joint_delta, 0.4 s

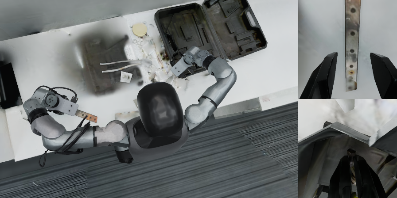R joints -93 -70 112 12 10 -10 50, 271 -242 34, -2 -1 -100, 88 48 -2, 5. L joints -96 103 -116 23 -9 -57 -59, 163 325 82, -13 -18 -98, -84 54 1, 42. Camera 0 133 1023, 14 -17 -97, -20 -97 14

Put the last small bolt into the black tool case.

R504503500506495496494495 L500500500500500500500501
